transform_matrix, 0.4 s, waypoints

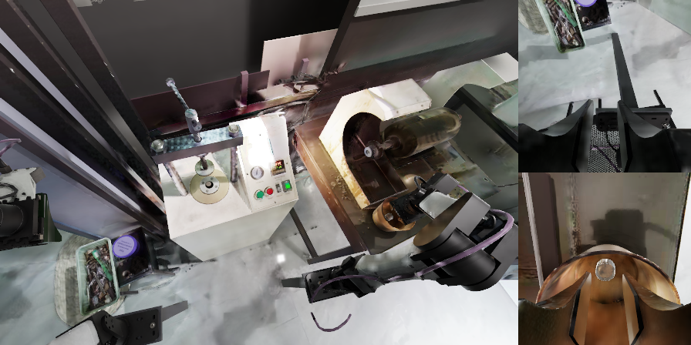R 164 -613 14, 9 -52 -85, -98 -18 0, 34. L 226 392 191, 23 -2 -97, 1 -100 3, 25. Camera 52 -1 732, 43 -17 -89, -20 -98 10
right matrix: 0.158 -0.983 0.094 0.164 -0.834 -0.184 -0.520 -0.613 0.528 0.004 -0.849 0.014; gripper: 0.034
left matrix: 0.973 0.009 0.232 0.226 0.014 -1.000 -0.022 0.392 0.232 0.025 -0.972 0.191; gripper: 0.025

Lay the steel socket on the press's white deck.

right matrix: 0.155 -0.983 0.099 0.153 -0.830 -0.184 -0.527 -0.590 0.536 0.000 -0.844 0.112; gripper: 0.033
left matrix: 0.985 -0.059 0.164 0.206 -0.063 -0.998 0.020 0.446 0.162 -0.030 -0.986 0.065; gripper: 0.024
